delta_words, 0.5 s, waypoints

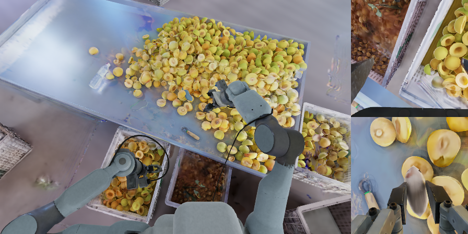R 156 1038 576, -37 91 17, 83 25 49, 25. L -141 1061 220, 30 95 9, -95 30 -11, 101. Camera 1528, -2 89 46, 100 2 0

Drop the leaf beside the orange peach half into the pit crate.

R left 8 up 3 near 203 tipaway 2 cw 1 tipright 4 close 25 L right 0 tipaway 0 open 1
